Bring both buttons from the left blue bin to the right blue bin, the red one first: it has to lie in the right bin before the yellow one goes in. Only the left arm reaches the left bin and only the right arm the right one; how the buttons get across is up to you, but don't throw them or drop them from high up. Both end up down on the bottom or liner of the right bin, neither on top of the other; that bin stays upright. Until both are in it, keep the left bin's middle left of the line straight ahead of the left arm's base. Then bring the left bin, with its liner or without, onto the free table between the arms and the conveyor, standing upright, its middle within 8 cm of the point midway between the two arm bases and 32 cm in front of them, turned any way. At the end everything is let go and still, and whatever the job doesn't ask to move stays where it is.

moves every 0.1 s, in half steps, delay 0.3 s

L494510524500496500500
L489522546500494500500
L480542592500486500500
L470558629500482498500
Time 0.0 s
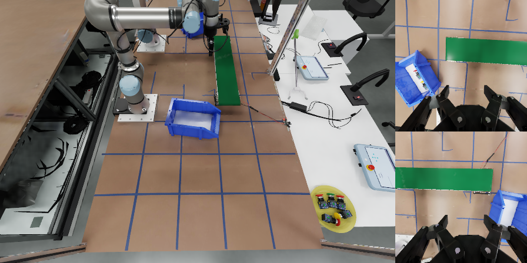C560 R522672483504600503505503400089 L526677600499600502508502400088

L463572659498478498494
L459580677498474498494
L455586687498472498491
L454588691498472498490
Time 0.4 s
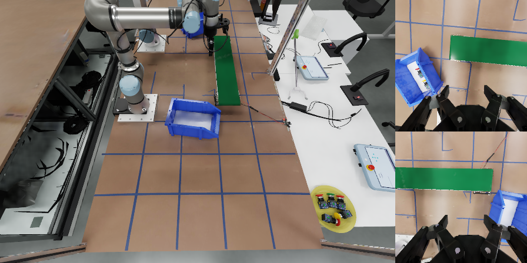C560 R522672483504600503505503400089 L524681609499600502512502401088

L454588693500472498494
L452588695500472498495
L452588695500472500495
L452590695500472500500
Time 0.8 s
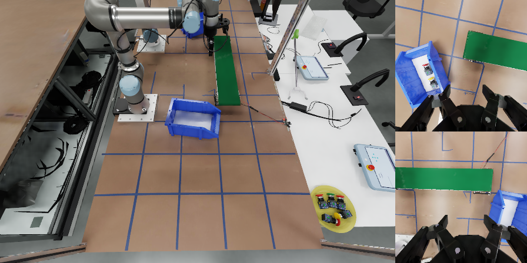C560 R522672483504600503505503400089 L519691631499600501523501403081

L454592695498472500494
L454594695498472500495
L455604685498472498494
L457614673498474498495
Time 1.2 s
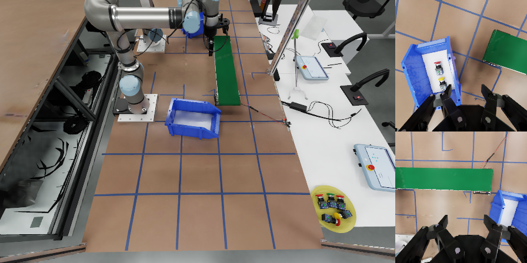C560 R522672483504600503505503400089 L515700651499600501533501406078

L466612633500480498500
L476606594500486500500
L485578556500492500500
L491552530
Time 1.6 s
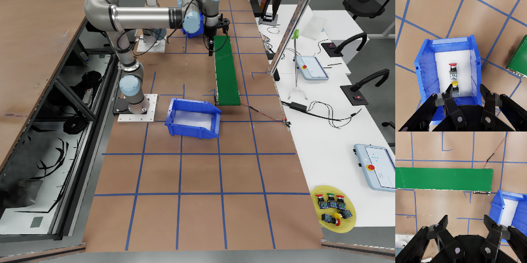C560 R522672483504600503505503400089 L509714677500600500545500411071

L494528516
L496514508
L498506504
L498504502
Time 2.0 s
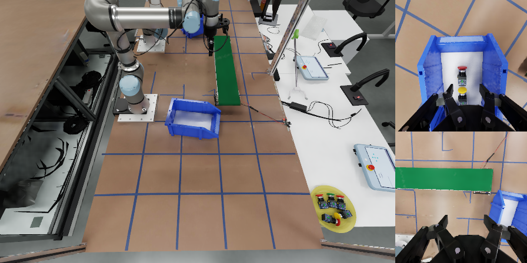C560 R522672483504600503505503400089 L507724685500600500549500413070

hold
hold
hold
hold
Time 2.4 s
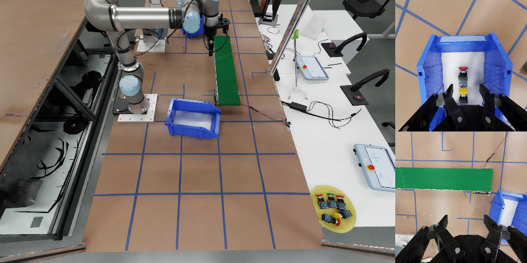C560 R522672483504600503505503400089 L507725686500600500549500413070

hold
L486518498
L472538499
L470564499
L470582501
L478576500
L486566500
L492550500
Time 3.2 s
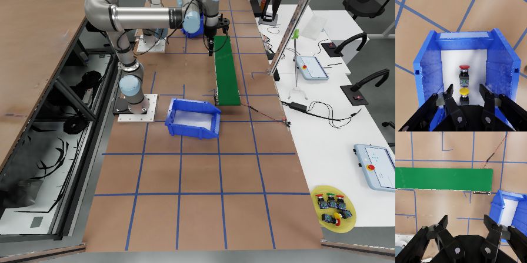C560 R522672483504600503505503400089 L504729686500600500549500413070

L496538500
L498530500
L500526500
L500524500
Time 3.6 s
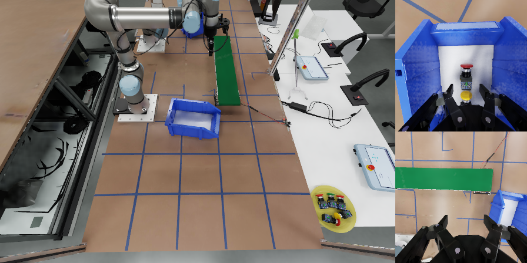C560 R522672483504600503505503400089 L502737686500600500549500413070

L500524500
L500524500
L500522500
L500518500500502500460
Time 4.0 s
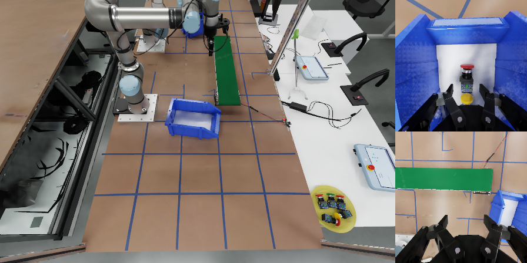C560 R522672483504600503505503400089 L502741686500600500549500413070

L500512500500502500460
L500508500500500500460
L500504500
L500502500500500500460
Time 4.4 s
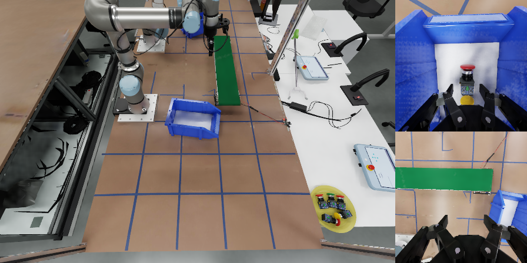C560 R522672483504600503505503400089 L502743686500600500549500413070

L500502500500500500460
L500500500500500500461
L500500500500500500461
L500474500500500500461
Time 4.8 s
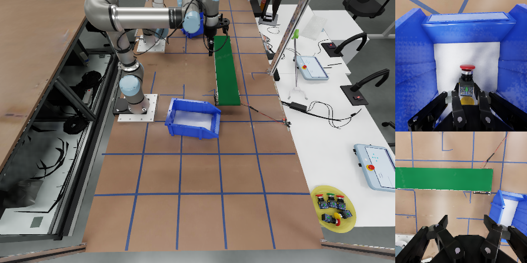C560 R522672483504600503505503400089 L502744686500600500549500413039

L500448500
L500396494
L502352490
L501322466
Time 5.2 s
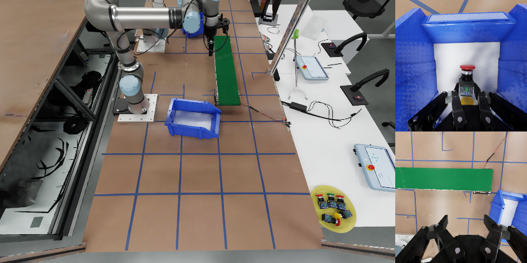C560 R522672483504600503505503400089 L502744686500600500549500413039

L499304444
L498316402500504500490
L496334368500508500490
L495376334500512500490
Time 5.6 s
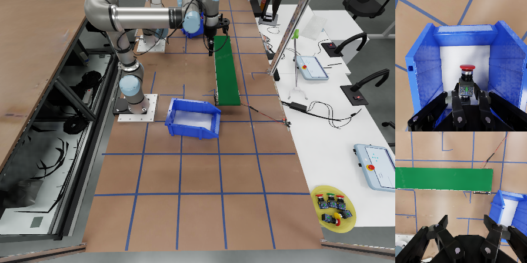C560 R522672483504600503505503400089 L502729685500600500549500413039

L494412308500516498490
L494454294500516498490
L492488284500516500490
L492512280500516500490
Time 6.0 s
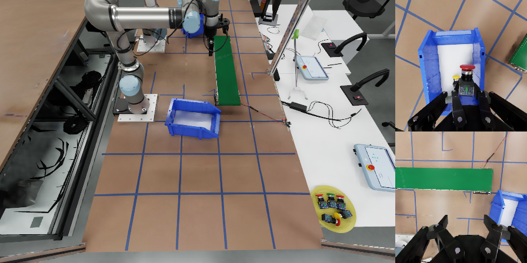C560 R522672483504600503505503400089 L502709670500600500546500411039

L492528278500516500490
L492536278500514500490
L492540278500514500490
L492542278500514500490
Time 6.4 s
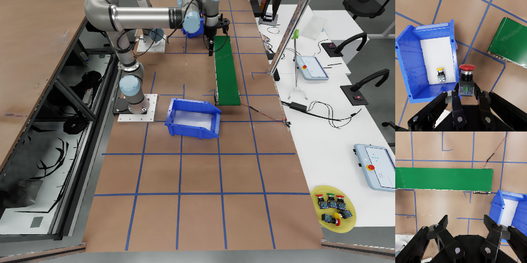C560 R522672483504600503505503400089 L501706645500600500540500409039

L492544278500514500490
L492544278500514500490
L492546278500514500490
L492546278500514500490
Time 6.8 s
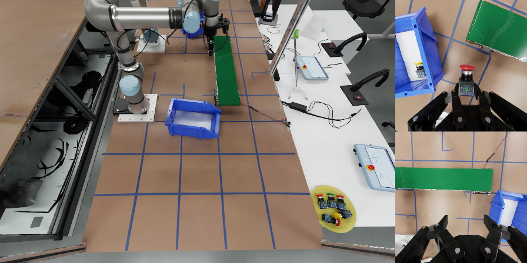C560 R522672483504600503505503400089 L501711619500600500535500406039

L492546278500514498490
L494550278500514498490
L494556280500514498490
L494572286500514500490
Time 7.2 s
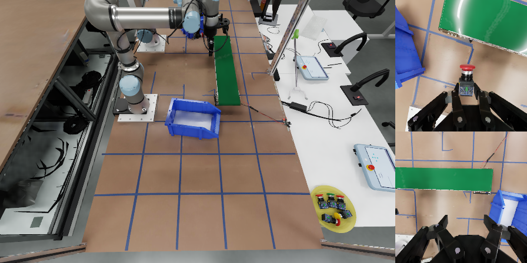C560 R522672483504600503505503400089 L500716595499600500530500405039

L492586292500516500490
L493612318500514500490
L493634342500512500490
L496632386500508500490
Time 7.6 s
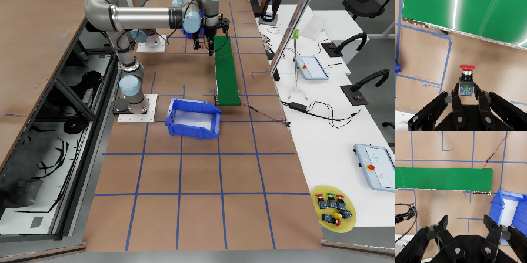C560 R522672483504600503505503400089 L500724566500600500524500403039

L497622424
L497596456
L500572478
L498548490500500500531
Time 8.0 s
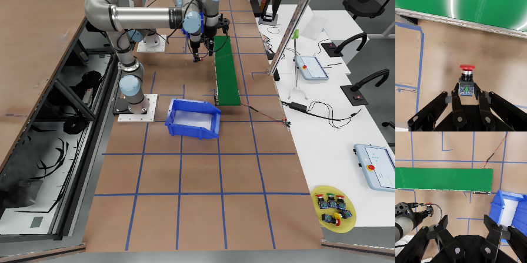C560 R522672483504600503505503400089 L499738547499600500519500402039

L498528494500500500531
L500516498500500498531
L500508498500500498531
L500504498500500500526
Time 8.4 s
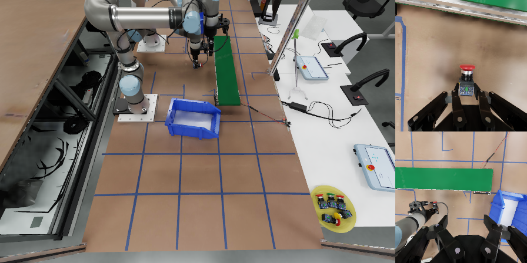C560 R522672483504600503505503400089 L499748543500600500518500402039

L500502498500500500511
hold
hold
hold
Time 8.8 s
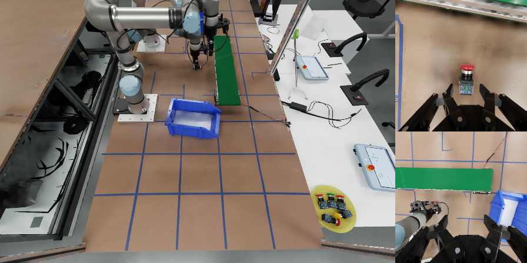C560 R522672483504600503505503400089 L499749543500600500518500402070

hold
L500472504
L498448508
R492518518 L495410540500498500500
R485536538500498500500 L491380572500494500500
R471570575498496502500 L486376616500490502500
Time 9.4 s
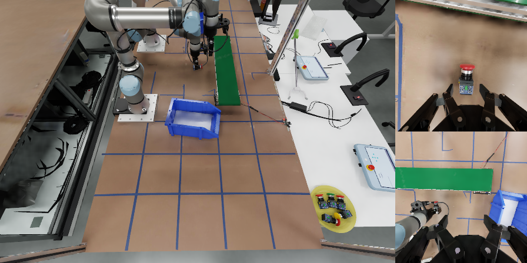C560 R522672483504600503505503400089 L499749543500600500518500402070

R460598603498492502500 L481380652498488502500
R450622627498492502493 L475400680498486504500
R443636641498490502493 L472416697498486504500
R439644649498490504490 L470432707498486504500
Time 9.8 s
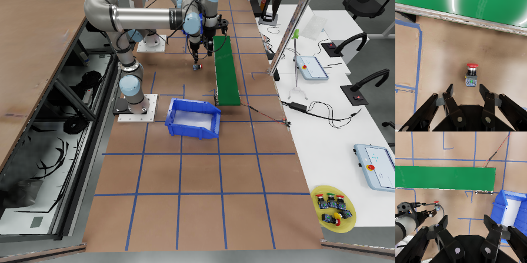C560 R521674486504600504505503400089 L498738548500600500520500402070

R437646653496490504490 L468442711498486504500
R437648655496490504491 L468448715498486502500
R437648657496490504494 L468450715498486502500
R437650657496490502493 L468452715498484504500
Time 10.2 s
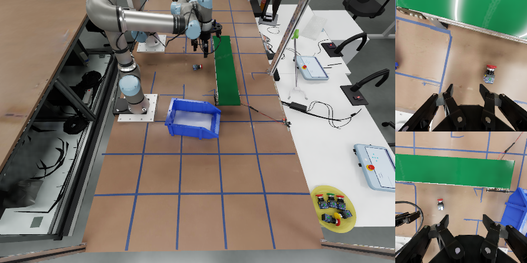C560 R514691504503600503510502400083 L496725573498600499526500403070

R435652655498490502494 L468452715500484504500
R439658645498490502493 L468452715500484504500
R442662633498490502495 L468452717500484504500
R456648601498492502500 L468454717498486504500
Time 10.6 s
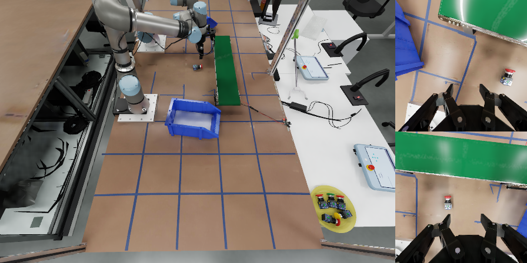C560 R507708523501600501514501401076 L492719599497600498532499405070

R467632571 L466454717498486504500
R481594542 L468460719498486504500
R488560524 L468466719498486502500
R494534512 L468490719498484504500
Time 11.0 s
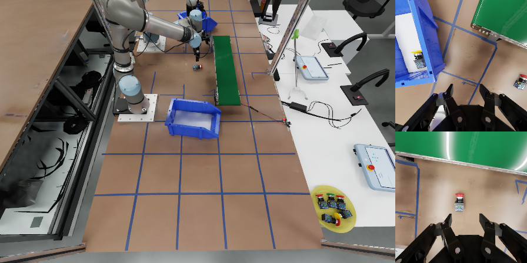C560 R501727539500600501518501402070 L489714625495600498538500407070

R496516506 L468510719498482504500
R498508502 L472552691500484504500
R498504500 L475588664500488502500
L482600616500492502500
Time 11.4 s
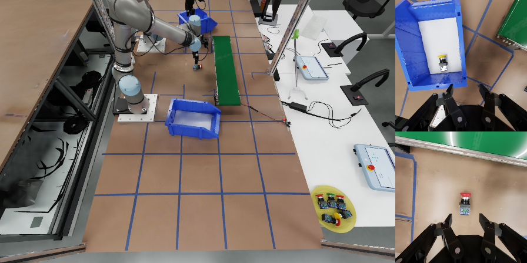C560 R499735542500600500519500402070 L486710647494600497542499409070

L485604574
L491578542
L494552520
L496530510
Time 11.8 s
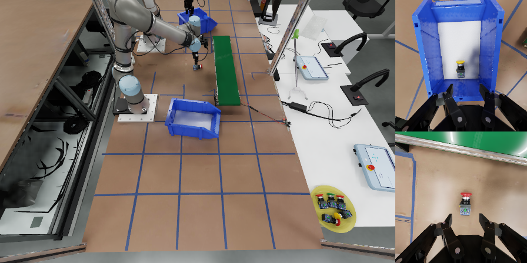C560 R499736543500600500519500402070 L483718671493600496548500412070

L496516504
L496508502
L498504500
hold
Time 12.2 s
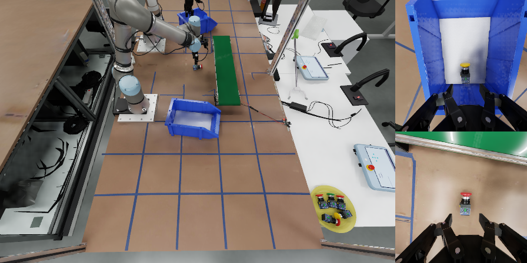C560 R499736543500600500519500402070 L483725675492600495549500413070

hold
hold
hold
R502522500500506500500 L498522498496498506500
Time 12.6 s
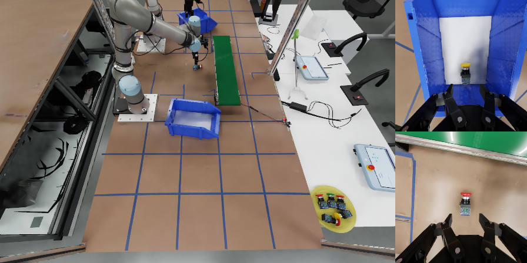C560 R499736543500600500519500402070 L482726675492600495549500413070

R504544498500512500500 L496546496492494512500
R504554498500514500500 L494566494492494514500
R504558498500514500500 L494578494492494514500
R504550498500510500500 L496568496494496510500
R502540498500506500500 L496556496496498506500
R502534498 L496542496
R500530498 L498532496
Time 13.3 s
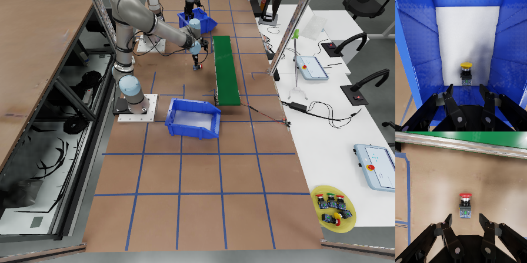C560 R499741543500600500514500401070 L482733674487599492551500414070

R500528500 L498528498
R500528500 L498524498
R500528500 L498522498
R500528500 L498522498
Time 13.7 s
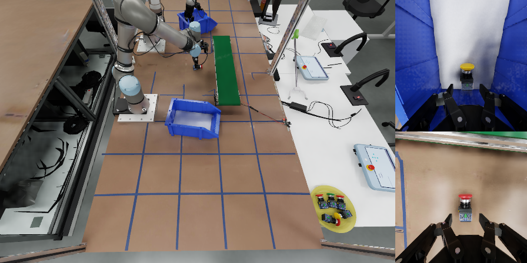C560 R499745542500600500512500401070 L481739674485599491551500414070

R500522500500502500460 L496522498
R500516500500502500460 L496522498
R500512500500500500460 L498518498500500500460
R500508498 L498512498500500500460
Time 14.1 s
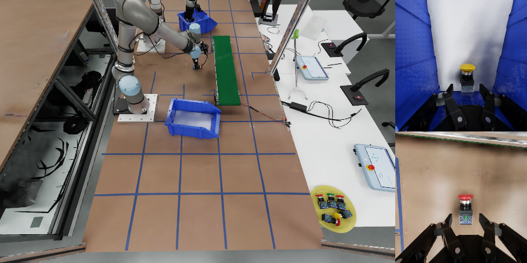C560 R499748542500600500512500401070 L481741674485598491551500414070

R500506498500500500460 L500508500500500500460
R500504498500500500460
R500504498500500500460 L500502500500500500460
R500502498498500502461 L500500500500500500460
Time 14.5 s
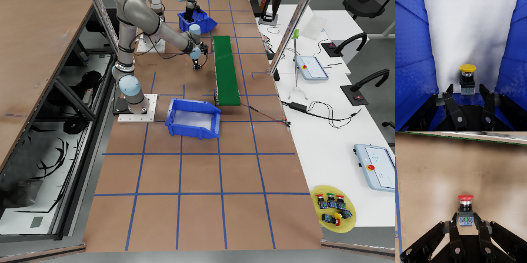C560 R499750542500600500512500401042 L480744673485599491551500414064

R500502498498500502461 L500500500500500500460
L500500500500500500460
L500500500500500500460
hold
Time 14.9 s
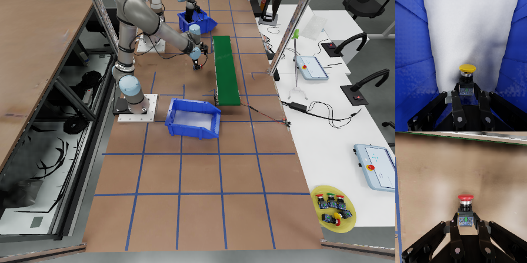C560 R499750542500600500512500401040 L480744673485599491551500414040

hold
hold
R500476492 L500474500
R500450488 L500448500
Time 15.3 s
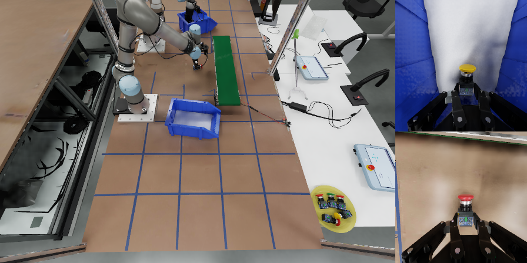C560 R499750542500600500512500401040 L480744673485598491551500414040

R501416448500504500490 L500396500
R506384414502506498490 L502352502
R508382368502508498490 L502318496
R507390332500510500490 L502294490
R506404308500510500490 L503288468
R506418294500510500490 L505286446
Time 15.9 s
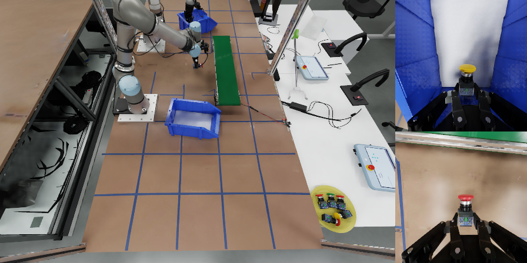C560 R500742537500600500511500401040 L480734673485598491551500414040

R506426286500510500490 L510312404500504500490
R504432282500512500490 L516336370500508500490
R504436280500512500490 L521388334500514500490
R504436278500512500490 L524430310500516500490
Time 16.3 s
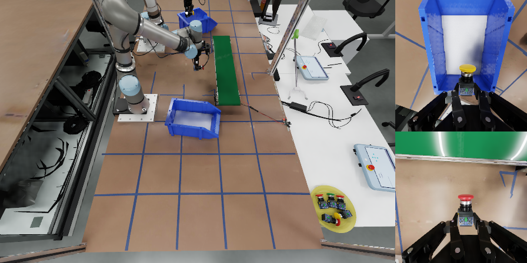C560 R501730515500600500507500400040 L481710671485598491551500414040

R506438278500512500490 L526478295500518500490
R506438278500512500490 L526514289500518500490
R506438280500512500490 L526540287500518500490
R504436280500512500490 L526556285500516500490
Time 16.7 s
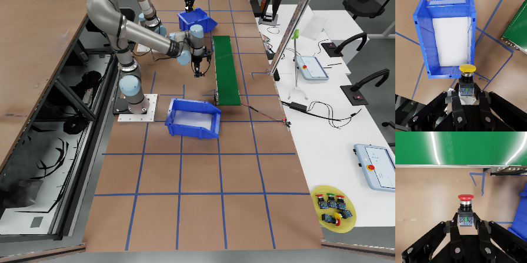C560 R502722489500600500502500400040 L484694653484598491547500412040

R504438278500512500490 L526564285500516498490
R504438278500512500490 L526570285500516500490
R508442276500510500490 L526572285500516500490
R508448276500510500490 L524572288500516500490
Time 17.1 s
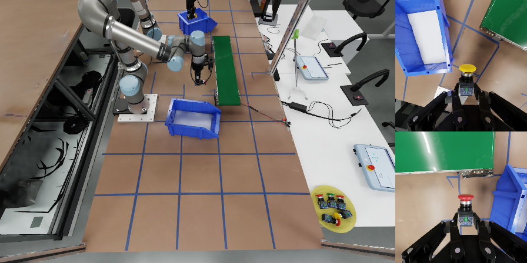C560 R503715462500600500497500400040 L487698627484598493541500409040

R508470274500512500490 L524572288500516500490
R508488274500514500490 L524572288500516500490
R506534300502512500490 L526572285500516500490
R505574326502510500490 L528572285500516498490
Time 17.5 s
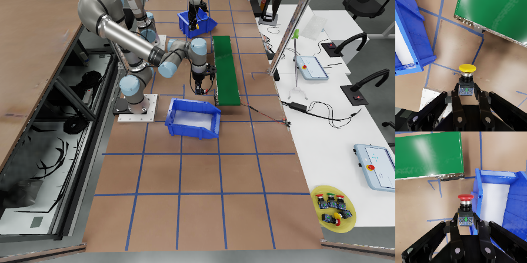C560 R504708435499600500492500400040 L491706602484598494535500406039

R504592376500506498490 L528574285500516500490
R501600420 L526574285500516500490
R499576456 L524586298500514500490
R500550478 L523598312500514500490
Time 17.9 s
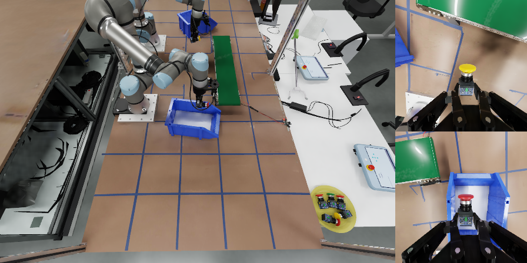C560 R505711411499600500487500401040 L494715577483598495528500404039

R500528490 L517598356500510500490
R500514496 L512596398500508500490
R500506498 L507570438
L503546466
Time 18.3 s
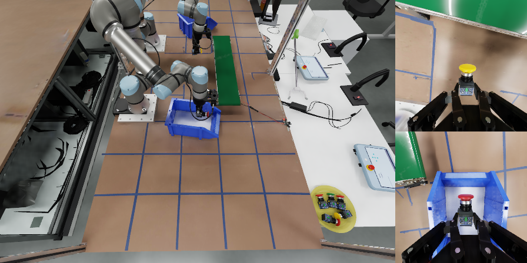C560 R506720403500600500486500401039 L497725553483598496522500403039

L502526482
L502512490
L500504496
hold
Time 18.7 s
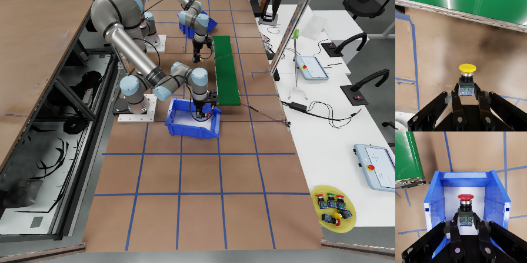C560 R505722403500600500486500401039 L498734543482598497520500402039

L500496502
L500494502
L500494502
L500494502
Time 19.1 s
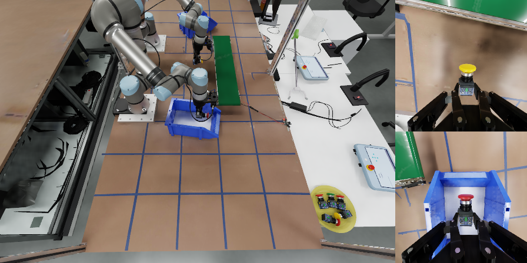C560 R505722403500600500486500401039 L498736542483598497519500402039

L500496502
hold
hold
hold
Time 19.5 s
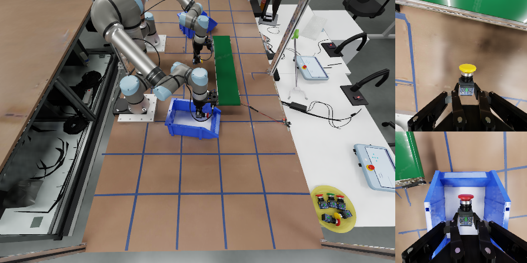C560 R505722403500600500486500401039 L498736542482598497519500402039

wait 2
R496526498 L500528500
R492550496 L500556500
R490586494 L500574500
R490612494 L500584502
R492612494 L500574502
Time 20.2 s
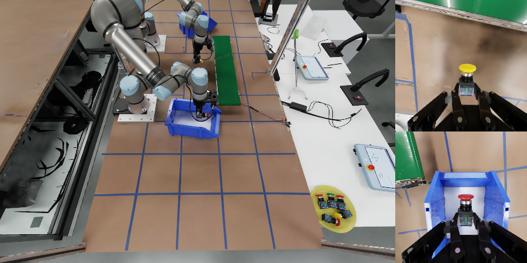C560 R506721403500600500486500401039 L498735542483598497520500402039

R494604498 L500564502
R494582498 L500544500500500500531
R496564500 L500530500500500500531
R496544500502500502531 L498518500500500500531
